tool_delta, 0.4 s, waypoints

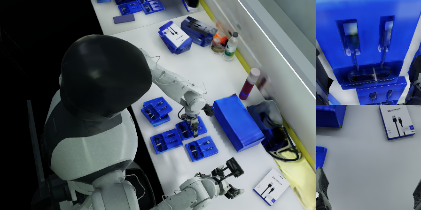R 311 1129 315, 73 57 39, 48 -2 -88, 120. L 182 1336 648, 5 99 -12, 34 -13 -93, 111. Camera 1348, 0 86 51, 100 0 0

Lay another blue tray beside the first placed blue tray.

L500528500496501499499
